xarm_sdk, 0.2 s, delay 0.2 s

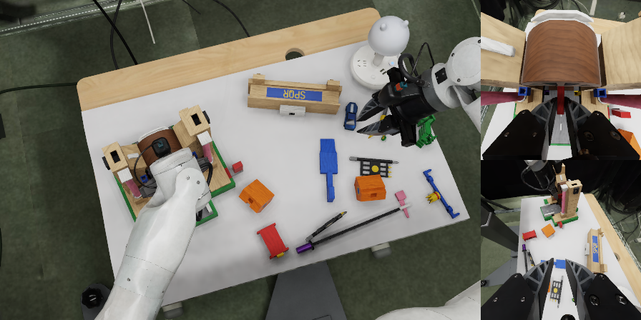R 402 -372 274, 10 59 -80, 99 -17 0, 19. L 447 14 124, 38 8 -92, 20 -98 0, 10. Camera 83 -37 1230, 31 -8 -95, -26 -96 0
right.set_servo_cartesian([401.6, -371.6, 273.6, 179.9, -36.8, 80.5])
right.set_gripper_position(207)
left.set_servo_cartesian([447.0, 14.0, 123.9, -180.0, -23.0, 11.5])
left.set_gripper_position(107)

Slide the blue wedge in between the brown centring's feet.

right.set_servo_cartesian([401.6, -371.7, 273.6, 179.9, -36.7, 80.5])
right.set_gripper_position(214)
left.set_servo_cartesian([449.0, 12.4, 121.4, -180.2, -22.8, 11.5])
left.set_gripper_position(0)
